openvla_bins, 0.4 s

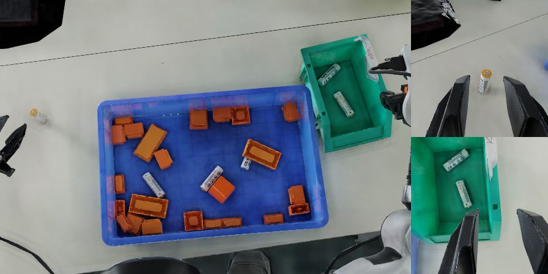R 308 -67 861, -9 -24 97, 99 -16 5, 33. L -318 -22 876, 39 -70 60, 91 40 -13, 30. Camera 932, 0 -26 -97

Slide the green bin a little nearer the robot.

130 131 155 130 122 115 106 133 127 117 126 115 152 94
